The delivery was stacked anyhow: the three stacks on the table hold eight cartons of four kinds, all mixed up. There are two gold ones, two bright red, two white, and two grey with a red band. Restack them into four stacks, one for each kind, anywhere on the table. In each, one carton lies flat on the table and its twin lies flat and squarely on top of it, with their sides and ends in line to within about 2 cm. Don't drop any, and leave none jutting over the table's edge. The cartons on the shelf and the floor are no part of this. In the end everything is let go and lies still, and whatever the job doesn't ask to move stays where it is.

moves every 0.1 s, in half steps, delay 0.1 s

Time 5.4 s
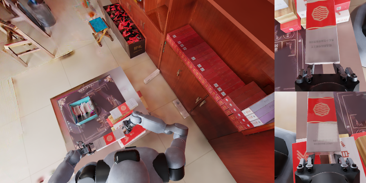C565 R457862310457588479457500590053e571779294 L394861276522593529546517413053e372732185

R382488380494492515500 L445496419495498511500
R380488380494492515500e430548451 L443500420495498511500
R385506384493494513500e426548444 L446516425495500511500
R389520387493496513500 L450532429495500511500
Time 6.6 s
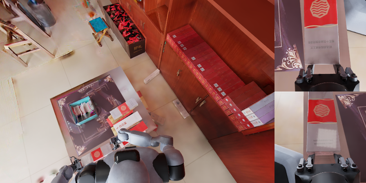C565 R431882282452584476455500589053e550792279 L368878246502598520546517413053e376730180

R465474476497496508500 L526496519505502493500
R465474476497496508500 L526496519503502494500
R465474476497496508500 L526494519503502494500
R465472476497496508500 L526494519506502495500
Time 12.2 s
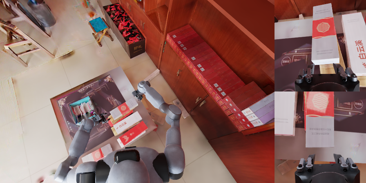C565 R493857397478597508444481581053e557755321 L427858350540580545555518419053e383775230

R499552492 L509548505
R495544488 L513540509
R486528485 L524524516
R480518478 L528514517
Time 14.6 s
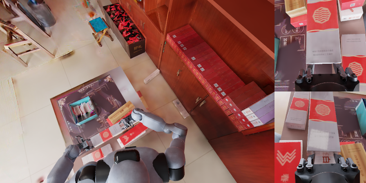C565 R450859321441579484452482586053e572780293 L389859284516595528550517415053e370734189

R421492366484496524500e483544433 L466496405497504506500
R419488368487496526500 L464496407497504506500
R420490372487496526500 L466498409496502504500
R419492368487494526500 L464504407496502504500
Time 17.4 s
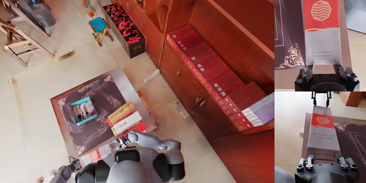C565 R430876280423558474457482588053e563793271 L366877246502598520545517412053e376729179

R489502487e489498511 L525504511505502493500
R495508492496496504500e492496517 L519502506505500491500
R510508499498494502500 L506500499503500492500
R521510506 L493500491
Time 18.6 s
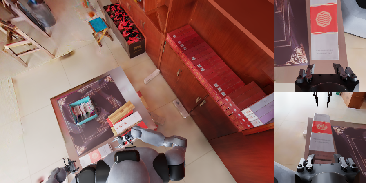C565 R441859285425560470453484587053e576786277 L370859246507598521548515414053e377717175

R611490580504498483500 L626486569502498486500
R611502580504498483500e548468515 L630500570502498484500
R613510578502498482500e541470510 L632506566500500484500
R611510580502498484500 L630508566500500486500
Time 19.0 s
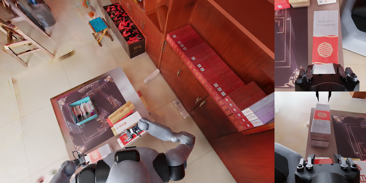C565 R466858302435570469448489585053e588778282 L397859261516596521552510415053e375725179

R614512584504498483500 L632508566502498486500
R618514584504500481500 L630508566502498486500
R617512582504498481500 L630506566502498484500
R617512582504498481500 L632506568502496484500
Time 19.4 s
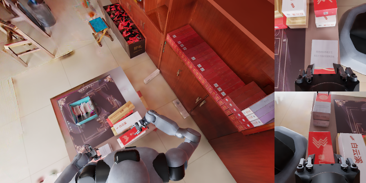C565 R487860316444577469445493583053e593772286 L418861272523595522554506416053e375739185

R615512582504498481500e516476516 L630508566502496484500
R617514582504498481500e512476517 L632506568504498483500
R602512571504500483500 L611506558503496488500e553594524
R591510563504500485500 L596506548501496490500e554582520
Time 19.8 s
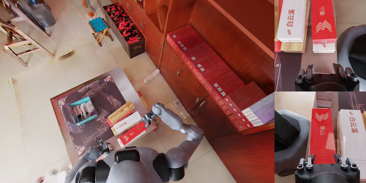C565 R508863331454584471442497582053e596767290 L443863284531592524557502418053e382757191

R565508541501498490500 L568504535501498492500
R550506531501500492500 L547502525501500494500
R526504515 L521502512
R513502505e505488510 L511502505e512510499
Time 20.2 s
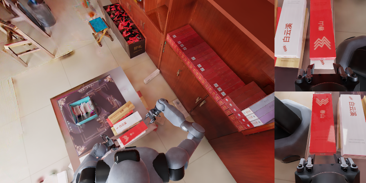C565 R517863337459586471441499581053e597764293 L453863289535590525558500419053e388767193

R508502499e505488508 Le510506495
R510502501
R506502501
R504500502
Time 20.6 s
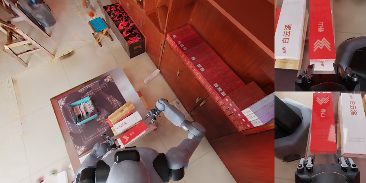C565 R518864337459587471441499581053e597763293 L453864289535590525558500419053e390768193

R504500502
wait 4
R500516500 L498516500
R500534500 L498532500
R495550494 L498548500
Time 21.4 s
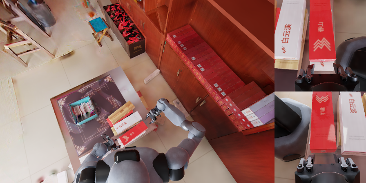C565 R519866338459587472442499581053e596764293 L453866290535590525558500419053e391769194

R495558492 L500556502
R491552489 L507550505e534528502
R486544485 L513542509e538530502
R476528480 L522526516
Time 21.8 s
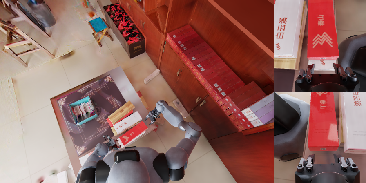C565 R517877336459587472442499582053e592767294 L455877291535590525558500419053e396774195

R471516477e490504503 L524516518
R465506476e494502503 L532506521
R461500472 L535500524
R463484476 L532480521e530518501
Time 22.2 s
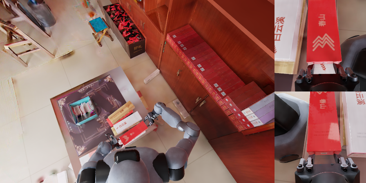C565 R515879335461588473443500582053e591768294 L457880293532592523559500419053e400777197

R465472476497496506500 L530462515503502494500e527508487
R459446474497496508500 L519432510505502493500
R451422475497496510500 L507410509507502493500
R423414458496498515500 L475404493507504493500
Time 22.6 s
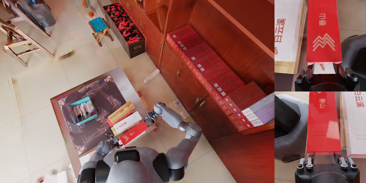C565 R514871333461588473444501583053e594766293 L456872292533592523559499419053e400775193

R399418441494500517500 L447408476506506495500e466440445
R381440422490498519500 L423434462506508497500e471430439
R374460417490498519500 L417454457506506495500
R366474410490500519500 L406472450502506496500
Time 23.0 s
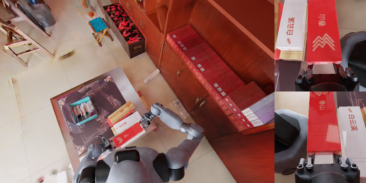C565 R498861324454584470446501584053e595767291 L439861283535591523556499417053e393762184

R363478408490502521500 L406478450502508498500
R363480406488500521500 L404484448502508498500
R365478404488500521500 L406486446502506496500
R363476406490502521500 L406486446502506498500
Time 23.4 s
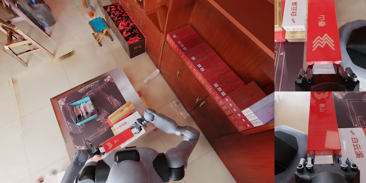C565 R476860310445577468450500587053e589774288 L416858272536591522552500415053e387747177

R365474404490500521500 L408486446502506498500
R365472404488500521500 L408486448502506496500
R365472406488502521500e435554457 L408488450502506496500
R367472406490502521500e432554451 L408488450502508496500
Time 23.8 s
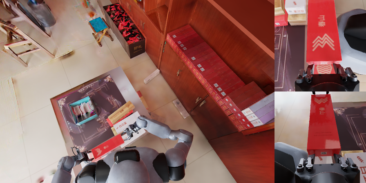C565 R455859295437570466453501588053e579782283 L393857260536591520549500413053e385736173

R367470408490502521500 L410488451502508496500
R381470420492502521500 L423488460502506496500
R394472427492502519500 L438490466502504496500
R419474442494500515500 L464492480504504496500
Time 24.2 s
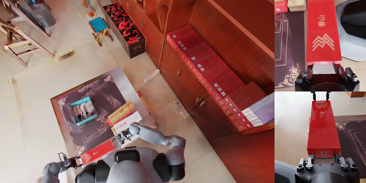C565 R436859283430562466457501590053e569789276 L373856249536591518546499411053e383732173

R435472453495498513500 L481492490504504496500
R455474471497498510500 L504492504504504496500
R467474477499498508500 L515494510504502496500
R474474481499498508500 L522494514504502496500
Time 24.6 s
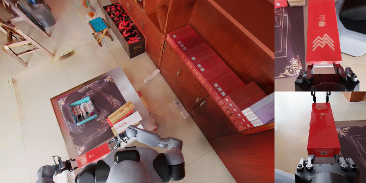C565 R431858279428561465457501590053e565791274 L368855246536591518546499411053e382731173

R474474481499498508500 L522494514504504496500
R474474481499496508500 L522494514504504496500
R474472483499496508500 L524496514504502496500
R474474483499498508500 L524496514504502496500
R474474483499498508500 L524494514504502496500
R474474483499498508500 L524494516504504496500
R474474483499496508500 L524494516506504495500
R474474483499496508500 L524494516506504495500
R474480481499498508500 L522506516504504496500
R474486479499500508500 L522518516504504496500
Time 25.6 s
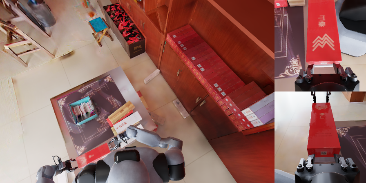C565 R431859279428560466457501590053e565792273 L368857246536592518546499411053e382732174

R474496479499500506500 L522530514503504494500
R473502477499498506500 L522536514503504494500
R472504479499498508500 L522534514504504496500
R474502479497498508500 L524528514504504496500
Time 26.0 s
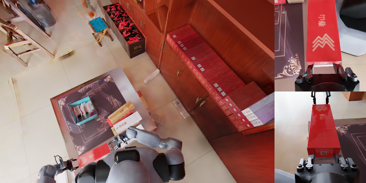C565 R431864279428560466458501591053e564792273 L368864246536591517545499411053e381735176

R474496481497498508500 L524516514504504496500
R472488481499498508500e489500509 L522510514504504496500
R483492488499498506500e493498513 L515504508504502496500
R495500492499494506500 L513500505505502493500
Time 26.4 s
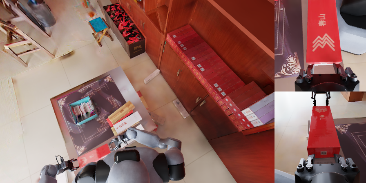C565 R430866278427559465457500590053e564792274 L367866246537591518544499410053e380737178

R508504501498496504500 L502500500503500494500
R519506508 L487502495
R521498510 L481492492
R519488512 L481484492
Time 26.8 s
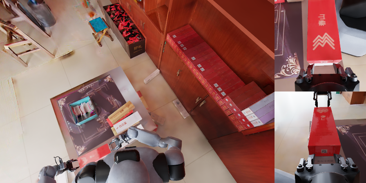C565 R434866280427558464456501590053e566791275 L365865244539590519545499411053e380736177

R509456509 L492460499
R505434508 L499440506
R519414528504498500500 L521422528506500499500
R535406546506496495500 L539414544508500497500
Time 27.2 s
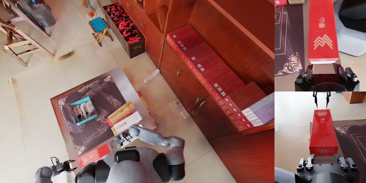C565 R437856282428559463456502590053e571788278 L365855246539590520546500411053e380732176

R559434582509496491500 L568442571509500493500
R573464599511496489500 L587472593511500493500
R588498609510498483500 L602498602513500491500
R586510607510498483500 L604512601513498491500
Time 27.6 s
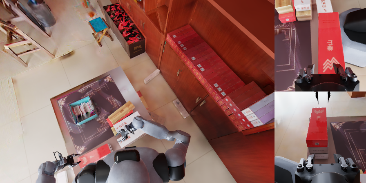C565 R454848302436569465453500588053e579780287 L383849264543586528548504412053e381734175

R586518609510498485500 L604518601513498491500
R588520611510498485500e511472531 L605518601513500491500e488546536
R591522613510498483500e508472533 L603518599513500491500e488550540
R588520611510498483500 L603516599513502491500
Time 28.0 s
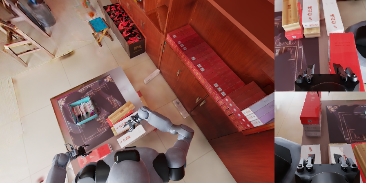C565 R473852324445578469451500587053e582773295 L402853284548580536550509414053e381745182

R590520611510498483500 L603518599513500491500
R590522609510498483500 L604516601513500491500
R592524609510498483500 L605518599513500491500
R592524609510498483500 L600520602513498493500
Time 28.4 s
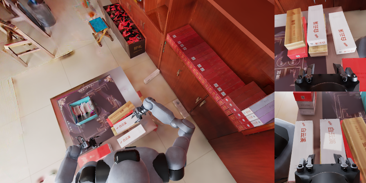C565 R492857347456586474449499586053e581767302 L422857305552574543551514415053e384759191

R578526592508498485500 L588522587511498493500
R563526578507498487500e482470538 L574520574509500493500
R544526550505498491500e483476532 L550524551506500495500
R530524535503498494500 L532524533
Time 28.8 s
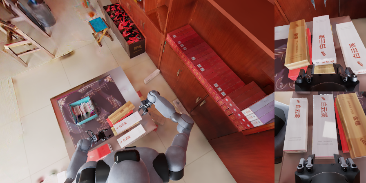C565 R503861360462590478448499585053e579763308 L435861317554569547552517416053e389770198

R511516511 L514516515
R498506504 L505504506
hold
R496502498
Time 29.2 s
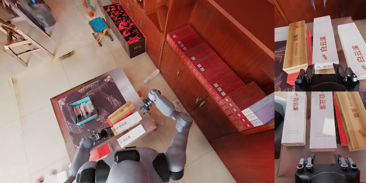C565 R505863362464591478447500585053e578762310 L436863319554569547552517416053e391773200

R498500496
R498500496
R496500498
hold
hold
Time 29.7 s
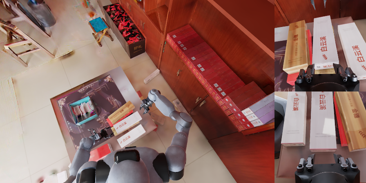C565 R504863362464591478447500585053e577762310 L436863319554569547552517416053e391773200

hold
hold
R502516500 L500516500
R502534500 L500532500
R500550498 L502550500
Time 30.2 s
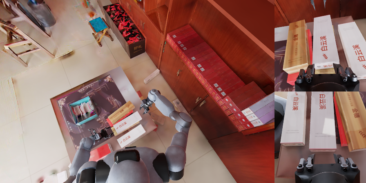C565 R504867362464591478447499585053e575763310 L436867319554569548552517416053e392775202

R500556496 L504556500
R495550492 L510550503
R491542489 L515542506
R478526486 L524526514
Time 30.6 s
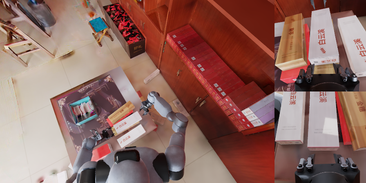C565 R503875361464591478447500585053e571766310 L438875320554569548552517416053e395778205

R472516483 L528516515
R470508481 L530506517
R468502479 L532502517
R468486479 L532484515
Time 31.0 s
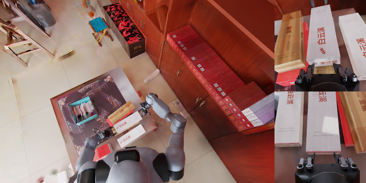C565 R501877360466592479449500586053e571767309 L440878322552571547552517416053e397780206

R467474477 L531468511
R470454463499496506500e538486496 L535444492500500502500
R468438449499496506500e555480490 L538426480499500506500
R478446426499494506500 L550428456494498515500
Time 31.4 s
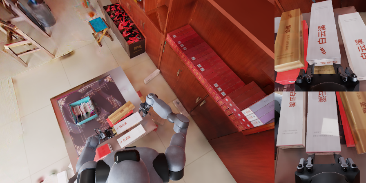C565 R503870355467592480449501586053e579765306 L442872317545578544553516417053e397777202

R482460403499494508500 L553444434488496523500
R490480390497494508500 L564458423487498526500
R492488390497492508500 L566468420484498524500
R489492403497494506500 L563476433486498520500
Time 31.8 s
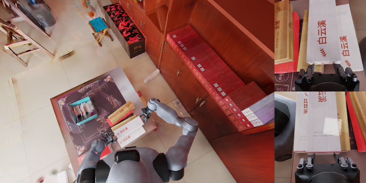C565 R507868338467592480448500585053e591763299 L446869300522591534554517418053e401775193

R489494413497494506500 L562480443490498515500e580522459
R481494432499494506500 L552482462495500507500e609526448
R478492444497496506500 L550482475496496498500
R466488461497496508500 L534482498
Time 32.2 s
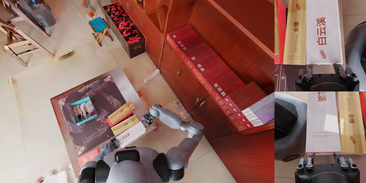C565 R510868330468592480448500585053e597762295 L449869291512595528554518418053e410777188

R467488471497496508500 L535482508503502494500e527506493
R461488476497496508500 L529482511503502494500e518504496
R465488476497496508500 L531484511503502492500
R465488476497496508500 L530484513503504492500
